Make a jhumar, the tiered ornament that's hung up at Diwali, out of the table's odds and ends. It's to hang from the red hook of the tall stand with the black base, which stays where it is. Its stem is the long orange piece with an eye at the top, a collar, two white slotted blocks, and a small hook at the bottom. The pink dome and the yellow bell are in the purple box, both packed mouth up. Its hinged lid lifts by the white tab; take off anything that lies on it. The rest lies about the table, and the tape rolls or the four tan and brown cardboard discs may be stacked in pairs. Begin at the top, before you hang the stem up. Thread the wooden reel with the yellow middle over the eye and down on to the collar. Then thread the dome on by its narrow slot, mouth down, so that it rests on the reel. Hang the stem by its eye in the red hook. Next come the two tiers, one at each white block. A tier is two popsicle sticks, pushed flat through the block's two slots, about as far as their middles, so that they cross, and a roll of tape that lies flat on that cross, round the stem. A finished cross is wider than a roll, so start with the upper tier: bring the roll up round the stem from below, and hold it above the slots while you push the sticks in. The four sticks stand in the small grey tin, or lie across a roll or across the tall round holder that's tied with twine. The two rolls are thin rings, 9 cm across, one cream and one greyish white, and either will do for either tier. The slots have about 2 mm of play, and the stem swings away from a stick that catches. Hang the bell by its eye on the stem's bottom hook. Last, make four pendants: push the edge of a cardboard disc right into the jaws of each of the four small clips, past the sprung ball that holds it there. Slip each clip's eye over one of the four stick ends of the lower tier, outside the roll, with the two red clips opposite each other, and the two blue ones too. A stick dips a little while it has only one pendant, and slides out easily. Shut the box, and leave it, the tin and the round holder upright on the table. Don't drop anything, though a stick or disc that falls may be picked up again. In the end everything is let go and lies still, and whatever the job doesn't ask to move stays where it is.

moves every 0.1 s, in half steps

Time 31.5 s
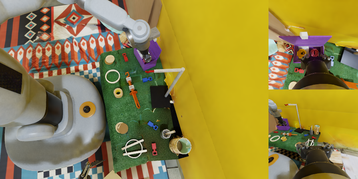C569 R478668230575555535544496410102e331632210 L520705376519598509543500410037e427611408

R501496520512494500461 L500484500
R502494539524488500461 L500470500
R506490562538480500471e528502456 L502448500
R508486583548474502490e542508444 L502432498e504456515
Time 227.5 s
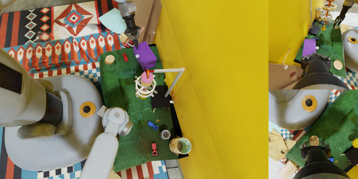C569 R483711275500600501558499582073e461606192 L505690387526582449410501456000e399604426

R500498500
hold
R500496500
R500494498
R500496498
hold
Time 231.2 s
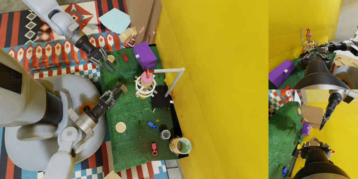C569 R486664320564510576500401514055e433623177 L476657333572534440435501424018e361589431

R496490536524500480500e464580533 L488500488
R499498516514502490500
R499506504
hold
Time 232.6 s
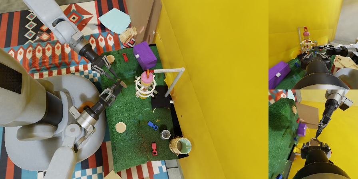C569 R485663323565500576493400505055e429631181 L480661325572534439435500424018e368599430

L516506490
L516506489
L511504496
L509502495
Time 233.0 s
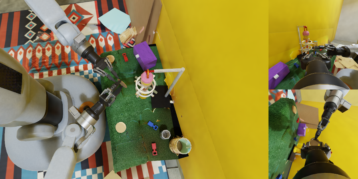C569 R485663323565500576493400505055e429631181 L482662323572534439435500424018e370603430

L511502496
L511502494
L513502494
L513502494
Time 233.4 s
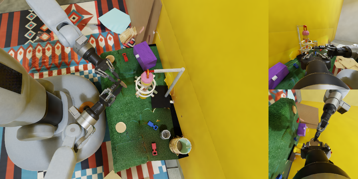C569 R485663323565500576493400505055e429631181 L484663322572535439435500424018e372605430

L509500497
L506500501
L504500501
hold
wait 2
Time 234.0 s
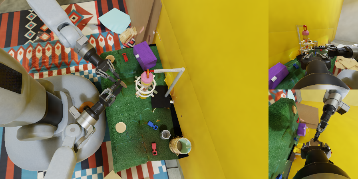C569 R485663323565500576493400505055e429631181 L485663321572534439435500424018e373605429

L502498502500500498482
L502498500500500498482
L502500500500498500489
hold
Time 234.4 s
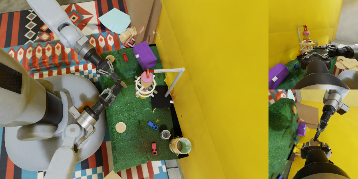C569 R485663323565500576493400505055e429632181 L485663322572534440436501423002e373606429

hold
hold
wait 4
R500500500500500500516
R500500500500500500516
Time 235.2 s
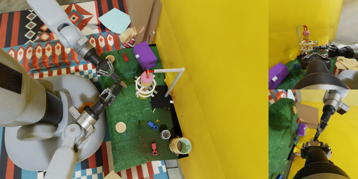C569 R485663323565500576493400505063e429632181 L485663322572534440436501423002e373606429

R500500500500500500512
hold
hold
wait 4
R491500490
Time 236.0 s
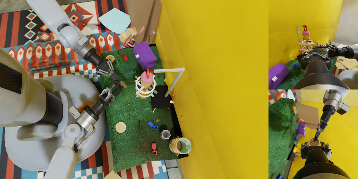C569 R485663323565499576493400505070e429631180 L485663322572534440436501423002e373606429

R483500481
R478506464489500492500
R478512452480498485500e462472461
R503522456464498474500e469472466
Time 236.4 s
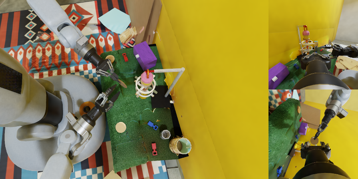C569 R482665316564502577483403516070e425627175 L485663322572534440436501423002e373606429

R529528462453500466500
R542520468452498461500
R539520472450494461500e501472484
R537522472447484467500e495464479
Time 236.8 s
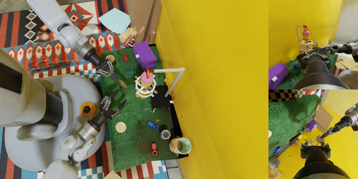C569 R488670310561513578457423547070e425620172 L485663322572534440436501423002e373606429

R539522470446478473500
R544514469446476473500
R541508474447474475500
R539508474449470477500
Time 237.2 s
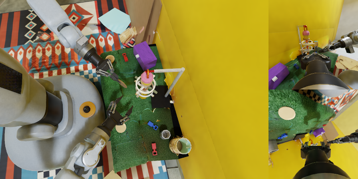C569 R493676305549536579435455561070e428611168 L485663322572534440436501423002e373606429

R541508474449468479500
R543508473450464482500
R542504477452460484500
R547506475452460486500e543496521
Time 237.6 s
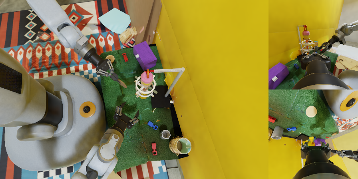C569 R498681299531561573415484550070e434605170 L485663322572534440436501423002e373606429

R544504481453458488500e556498532
R544504481455458490500
R544506479455458488500
R544510479457454489500
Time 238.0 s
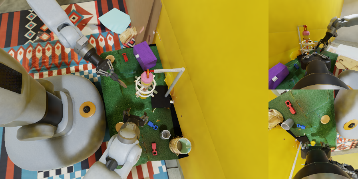C569 R504684295514581556402503520070e447603178 L485663322572534440436501423002e373606429

R540512478459452493500
R542514477461452493500
R543514475461450493500e582424577
R541516474461448491500e578416582
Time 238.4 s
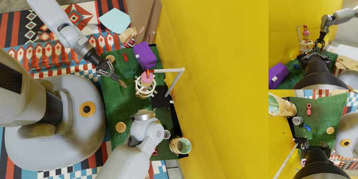C569 R510688291500594534402507480070e463593192 L485663322572534440436501423002e373606429

R546514469461448489500
R542516466467446490500
R542520468473442491500
R540522468475442492500e533444572
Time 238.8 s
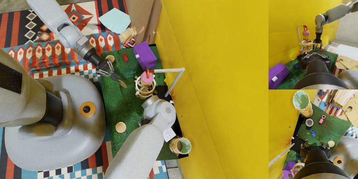C569 R517692285497599512421505439070e473582207 L485663322572534440436501423002e373606429

R540522468477442490500e529440572
R538514470481452491500
R529510474487466494500
R516506487492484497500e507472530
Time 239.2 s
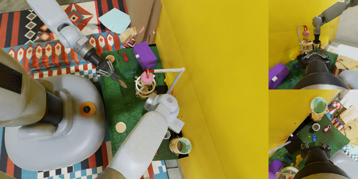C569 R522695281499600501443500418070e477575217 L485663322572534440436501423002e373606429

R510500491e503484517
R505498497
hold
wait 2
R502524500500502500492
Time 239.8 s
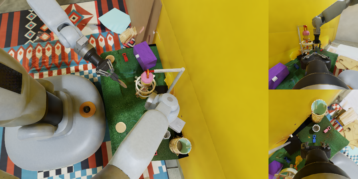C569 R524695281500600500444500417069e477573219 L485663322572534440436501423002e373606429

R502544498500502500492
R497546493500502502484
R499538494500500500484e507488532
R503530496500500500484e508478540
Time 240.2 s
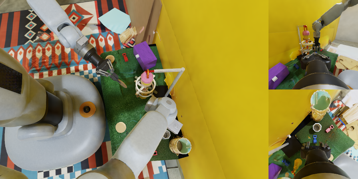C569 R523704281499600501443501418050e479575223 L485663322572534440436501423002e373606429

R504522488496500499490
R506520491498502500495
R501518496e503486529
R498516498e504478535
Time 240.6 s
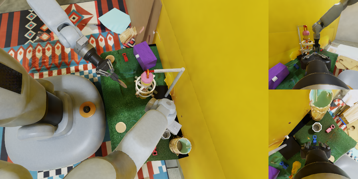C569 R523707281499600501442500418043e479573228 L485663322572534440436501423002e373606429

R506510491
R505510493
R500514498e502490527
R498514500e503486533
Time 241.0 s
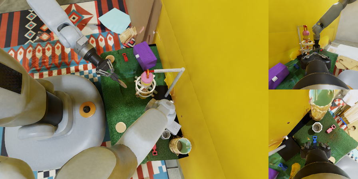C569 R523710281499600501442500418043e480571232 L485663322572534440436501423002e373606429

R503504492
R505498495
hold
hold
hold
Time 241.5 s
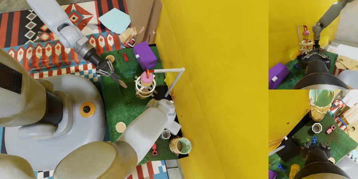C569 R524710280500600500442500418043e480570234 L485663322572534440436501423002e373606429

R500500500500500500466
R500500500500500500466
R500500500500500500477
R500500500500500500491
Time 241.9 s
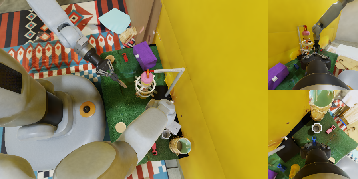C569 R524710280500600500442500418019e480570234 L485663322572534440436501423002e373606429

R500500500500500500491
R500500500500500500491
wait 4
R500488500
R500474500
R494446501501502504490
R488428502503506507490e488448488
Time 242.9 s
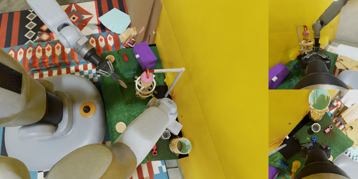C569 R523703280497600501441499419019e479566232 L485663322572534440436501423002e373606429

R467422513512522524490e489464472
R441426512517536541490
R443430513521542546490
R442428519523542546490
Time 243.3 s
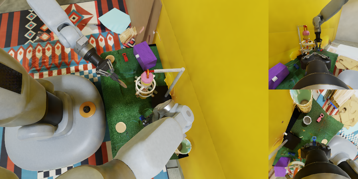C569 R510687284470594518424488436019e477563224 L485663322572534440436501423002e373606429

R442432519523542546490
R439436516522540548490
R444442517518540550490
R451448516516540551490
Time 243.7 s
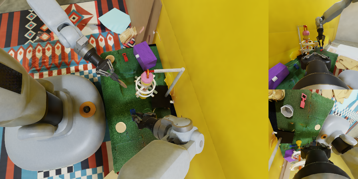C569 R497673289448574543416466457019e475568214 L485663322572534440436501423002e373606429

R457456517513538553490
R459462515511538555490
R461464518509536554490
R461462516511536557490
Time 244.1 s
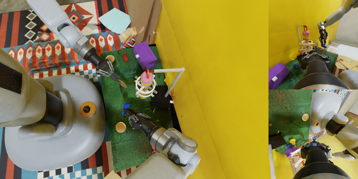C569 R489663293439546565426437476019e473576207 L485663322572534440436501423002e373606429

R463462518511536557490
R459466515509534556490
R463468518509532558490
R468472519508532560490
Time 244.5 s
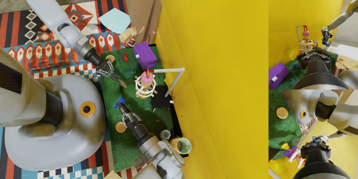C569 R483655298446516582454412486019e469583198 L485663322572534440436501423002e373606429

R470476519508530560490
R468476519508528560490e464548451
R468476519508528562490e458544446
R472472520510530562490
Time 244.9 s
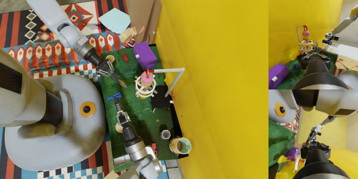C569 R479649302465490593493401487019e462591190 L485663322572534440436501423002e373606429

R472476522508528562490
R474480520508526562490
R476486520508524562490
R480490521510524562490
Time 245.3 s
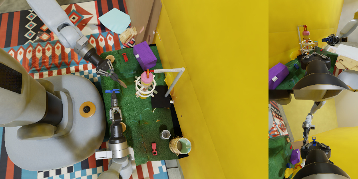C569 R478645307494475597533408478019e456594184 L485663322572534440436501423002e373606429

R480488521510522562490
R480488523510522562490
R486490524510524562490
R488496524509522564490e484520489
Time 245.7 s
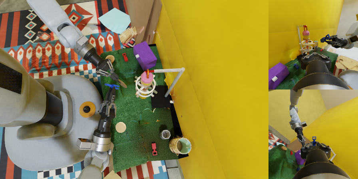C569 R477643312525473593565434463019e454597182 L485663322572534440436501423002e373606429

R498502524510522562490e487524494
R508504526510524561490
R511508530510522561490
R509506532512522561490
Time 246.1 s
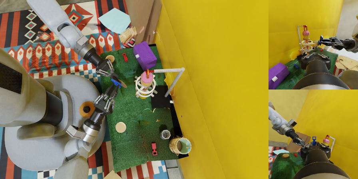C569 R482647316552486584579470446019e454601183 L485663322572534440436501423002e373606429

R513506533512522561490e504534515
R514504535512522561490e502538514
R515494533509514534490
R512484535507502507490
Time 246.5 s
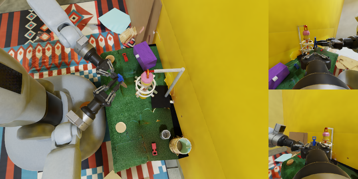C569 R485648322565500576576500435019e456606187 L485663322573534440436501423002e373606429

R513496516
R505498505
hold
hold
R499502494
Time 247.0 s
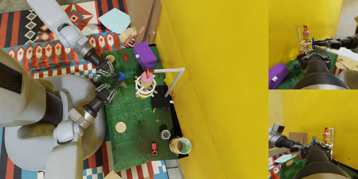C569 R486648324565500576576500435019e457607189 L485663322573534440436501423002e373606429

R496508489502500498490
R498516489
R501524494
R502520498e485520493
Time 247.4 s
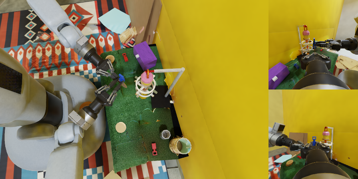C569 R486650323564498576576500436019e456608188 L485664322573534440436501423002e373606429

R502520500e483524493
R500524498 L498496498
R501528496 L499494496
R503530496 L499492496
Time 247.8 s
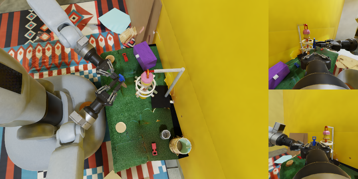C569 R486651323564496577577501436019e454612188 L485665323572536441437501423002e373606429

R503532494 L499490494
R503532492e485518493 L499490494
R501532492e481518491 L499490492
R501530492495502503490 L499490492
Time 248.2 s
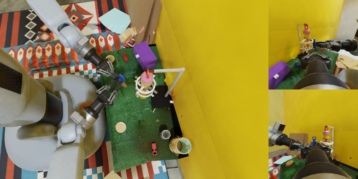C569 R486652324564495577577501436019e453614187 L485665323573536441437501422002e372605429

R499522492495502503490 L499488492
R498516489493500503490 L499490492
R498516489493500503490 L499490492
R499518494495502503490e491504492 L501492494
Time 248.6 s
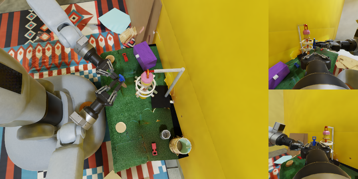C569 R486651323564496577577501436019e452613186 L485664322573535441437501423002e372605429

R499522494e490508496 L501496496
R499522494 L500496498
R499522496
R499522496
R499524496495500503490
R499524494495500503490
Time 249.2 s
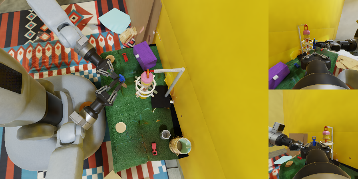C569 R486651323564495576576501436019e451614186 L485664322573535441437501423002e373605429

R499524496495500503490
R499524496495500503490
R499524496495500503490
R499524496495500503490
R499524496495500503490
R497530495490500498490
R496538497485502491490
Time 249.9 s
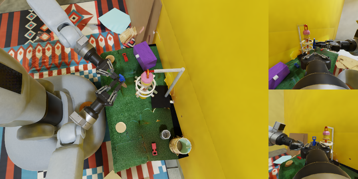C569 R486651323564495577577498436019e451614186 L485664322573535441437501423002e373605429

R496540497485502493490
R498540498488500498490
R499538494493500505490 L499496496
R499538492498500512490 L499496496
